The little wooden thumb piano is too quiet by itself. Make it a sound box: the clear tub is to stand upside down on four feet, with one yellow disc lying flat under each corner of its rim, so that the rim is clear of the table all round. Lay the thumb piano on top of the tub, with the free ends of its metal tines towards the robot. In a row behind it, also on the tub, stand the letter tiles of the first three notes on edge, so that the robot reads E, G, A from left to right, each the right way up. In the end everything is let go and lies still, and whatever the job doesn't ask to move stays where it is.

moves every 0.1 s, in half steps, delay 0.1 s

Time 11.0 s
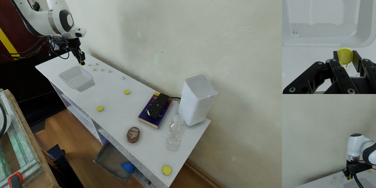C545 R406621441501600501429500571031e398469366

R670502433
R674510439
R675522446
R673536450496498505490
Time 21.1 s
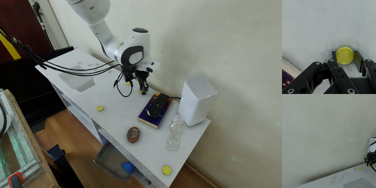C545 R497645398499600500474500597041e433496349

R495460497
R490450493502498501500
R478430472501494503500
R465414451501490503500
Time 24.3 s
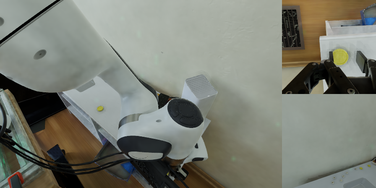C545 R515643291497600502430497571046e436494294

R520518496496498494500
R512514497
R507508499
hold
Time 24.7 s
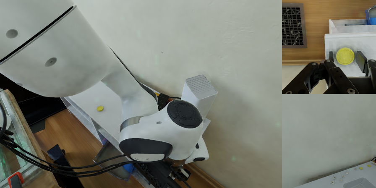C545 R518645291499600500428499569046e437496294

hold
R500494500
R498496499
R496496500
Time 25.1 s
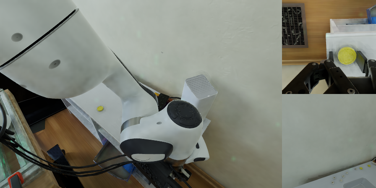C545 R518645291500600500429500570046e437497294

R496496500
R496496500
R496496500
R496496500
R496498500
R496496500499500502460
R496498500499500502460
R496498500499500502460
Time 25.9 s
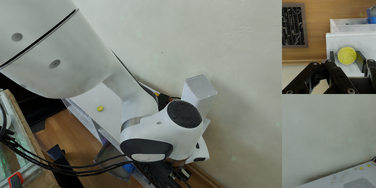C545 R519645291500600500429500570038e437496294

R496498500501500503466
R494488499501500503469
R496476500501500503469
R490452502501500503469
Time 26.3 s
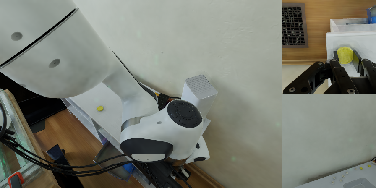C545 R519645291500600500429500570031e437496294

R486430507
R454420538
R422418569
R383432609
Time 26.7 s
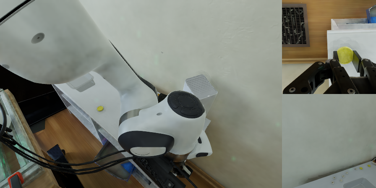C545 R519639291501600499429501570031e436491295

R359442633
R348456648
R343464650
R345472644
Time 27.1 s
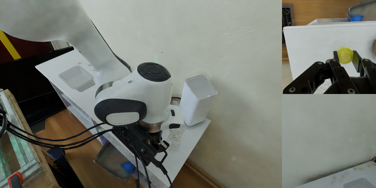C545 R500632311498600500429499570031e430477304

R351476640
R360486640
R370492643
R388508647
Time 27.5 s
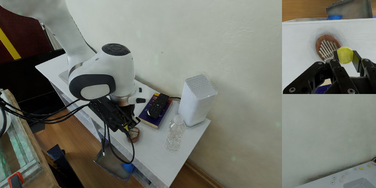C545 R477631334497600500429498570031e425469317

R402520649
R444536626
R480550601
R508558559
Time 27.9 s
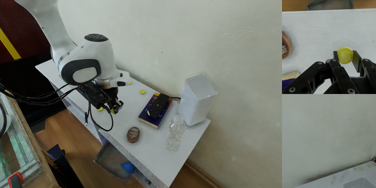C545 R462633356498600499428499569031e422468333

R522564528
R527562508
R526556505
R523544508
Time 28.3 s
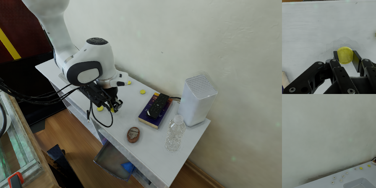C545 R461639361498600499428499570031e424473339

R519532511
R518522513
R516516512
R516514512
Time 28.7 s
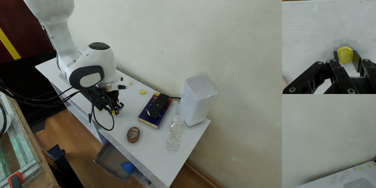C545 R461642360498600499429499570031e426476339

R515514511
R513514510
R508512506
R505508503
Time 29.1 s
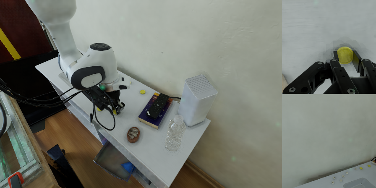C545 R463643361499600500429499571031e427477340

hold
hold
R499496497
R498496499
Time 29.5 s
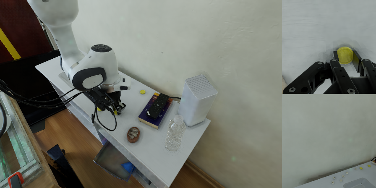C545 R464645362499600500429499570031e427479341

R498496499
R498496499
R498496499
R498496499
R498496499
R498496499
R498496499500500500515
R498494499500500500515
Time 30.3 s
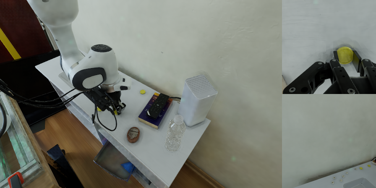C545 R464645362499600500429499570031e427479341

R498486499500500500515
R498476499500500500509
R496460500
R490448498
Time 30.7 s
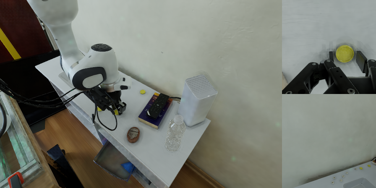C545 R464644362500600500429500570046e427478340

R455446506
R423448513
R379460528
R352468539
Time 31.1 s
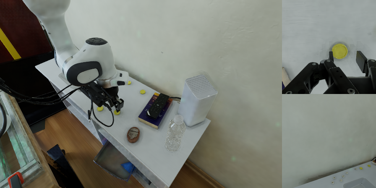C545 R460638363500600500428500569046e423473341

R369492536
R396512525
R443530509
R478542499498506499500
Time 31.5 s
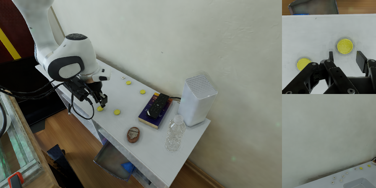C545 R443637369499600500427499568046e416469348

R498548495498506499500
R504550495
R506540501
R506532507
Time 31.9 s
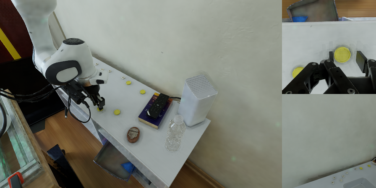C545 R439641368499600500428499569046e417473351

R505522509
R505518509
R505514509
R504514506
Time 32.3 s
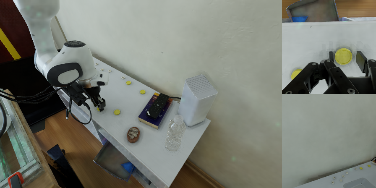C545 R439643368499600500428499569046e418475352

R502514505
R501510503
R501506503
hold
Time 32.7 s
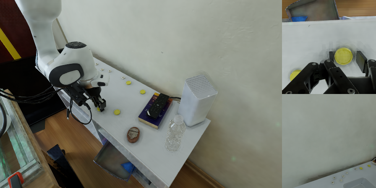C545 R440644368499600499429500570046e419476353

hold
hold
hold
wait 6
R498498499500500500460
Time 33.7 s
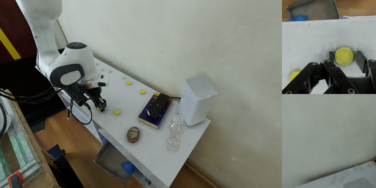C545 R440645369499600499429500570046e419477354

R497498501500500500460
R498498499500500500460
R498498499500500500467
R498488499500500500469
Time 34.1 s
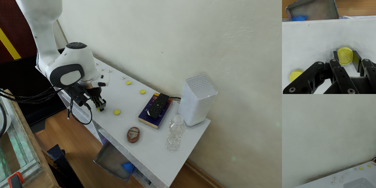C545 R440645369499600499429500570031e419477354

R498476499500500500469
R499458506500500500469
R499440513
R498444547
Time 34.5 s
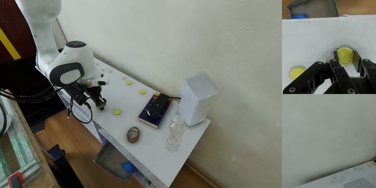C545 R441643369500600500429500570031e418475353

R498454581
R495480592
R497506591
R499528559
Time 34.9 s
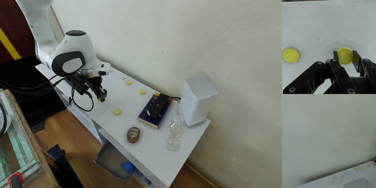C545 R442637379501600501428500569031e413470354

R499544530497502505490
R499552511497504505490
R499552502497504505490
R501542503
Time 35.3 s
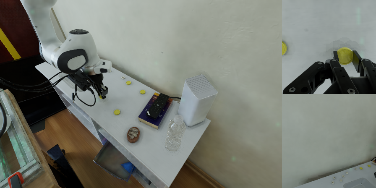C545 R441639385501600500428500569031e413473358

R502532505
R504522506
R504516506
R504514506
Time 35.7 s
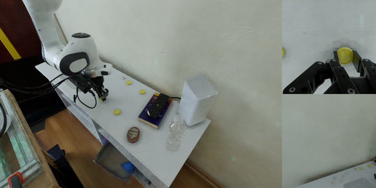C545 R441642384500600499428500569031e414475359

R504514506
R502514505
R500512504
R498508504
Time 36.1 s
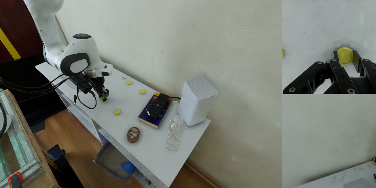C545 R441644385500600499429500571031e414476359

hold
hold
R503496499
R501496498
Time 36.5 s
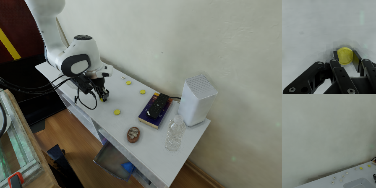C545 R441645385499600500429500571031e415478360

R501496498
R498496499
R498496499
R498496499
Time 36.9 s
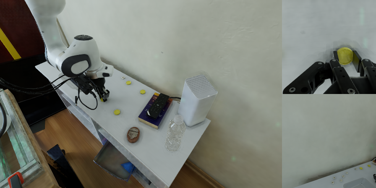C545 R442645385499600500429499570031e415478359

R498496499
R498496499
R498496499500500500515
R498494499500500500515
R498486499500500500515
R498478499500500500509
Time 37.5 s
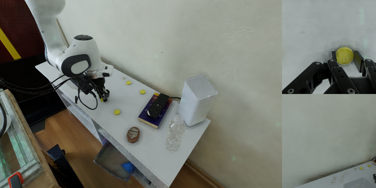C545 R442645385499600500429499570041e415477359

R498462499500502500500
R495450496498504499500
R475434502498522499500
R455424508499538502500
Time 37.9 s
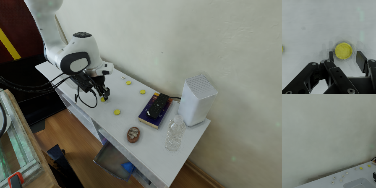C545 R442641386500600501430499571046e413474358

R414412524499566502500
R381402538499586502500
R352402548501598503500
R337402552502604501500
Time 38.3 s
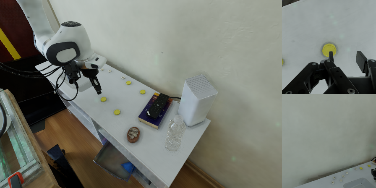C545 R433631391502600503456498590046e403466358

R333410551504608502500
R337418548504612502500
R338432550505612504500
R339446553506614505500
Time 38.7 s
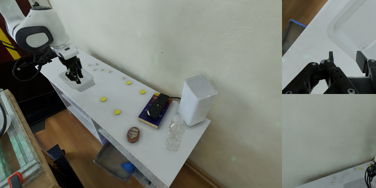C545 R409620401504600505507495600046e380456361

R354478549508604506500
R372508544506596505500
R422536526505572504500
R468556516501552503500
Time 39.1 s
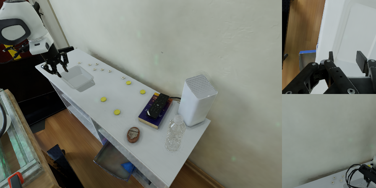C545 R386616408505600508554491583046e362454361

R500556513500532500500
R513550515498520499500
R514536517500512500500
R506522520500508500500
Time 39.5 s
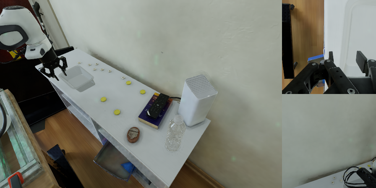C545 R384621408506600507566491574046e361457366

R500514520
R499510517
R497510516
R498510514
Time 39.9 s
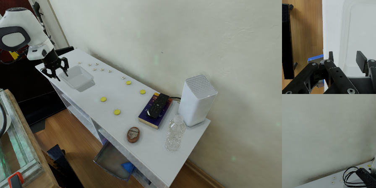C545 R384622409506600507567491574046e362459367

R497510512
R497508507
R498506504
hold
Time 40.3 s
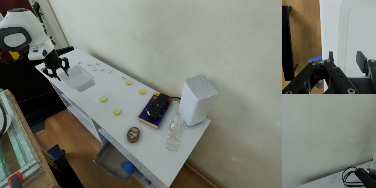C545 R384623410506600507568491572046e362460369

hold
hold
R498496499
R498496499
R498496499
R498496499
R498496499
R498496499
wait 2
R501496498
R502496496
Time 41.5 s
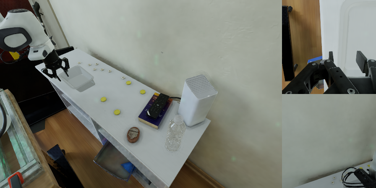C545 R384624411506600506568491572046e362460369

R503512497
R504526500
R504528500
R508538502
R511544505
R510546507
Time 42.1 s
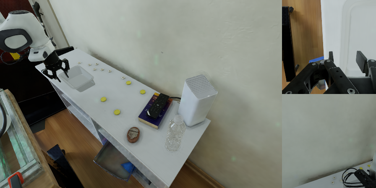C545 R384625410505600506569492572046e363461370

R509544509
R509542509
R507538508
R507538508
